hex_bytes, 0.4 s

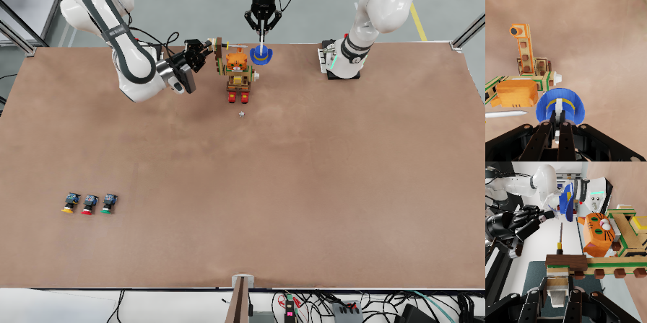R -144 642 694, 76 4 64, -3 100 -2, 31. L 59 617 710, 1 96 -29, 100 -2 -6, 8. Camera 928, -2 94 33, 100 2 0

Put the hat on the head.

800800800800800800FF480278680D7F67F67FDFFF
